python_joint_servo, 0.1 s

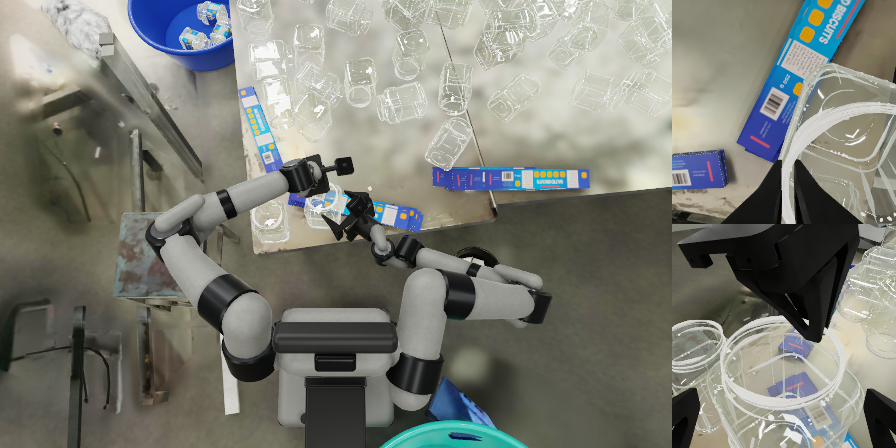R joints -22 65 -66 -133 34 -5 12, 368 0 241, 63 73 -25, 75 -66 -1, 89. L joints -59 39 -65 -114 24 66 -32, 439 45 231, 20 -20 -96, -96 -22 -15, 6. Camera -33 -3 1320, 31 0 -95, 0 -100 0
right.servo_j([-0.379, 1.139, -1.150, -2.314, 0.590, -0.092, 0.217])
right.gripper.move(0.089)
left.servo_j([-1.024, 0.682, -1.132, -1.997, 0.419, 1.146, -0.553])
left.gripper.move(0.006)

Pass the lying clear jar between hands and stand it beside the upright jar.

right.servo_j([-0.386, 1.281, -1.177, -2.386, 0.589, -0.159, 0.209])
right.gripper.move(0.090)
left.servo_j([-0.968, 0.766, -1.167, -2.049, 0.407, 1.091, -0.499])
left.gripper.move(0.000)
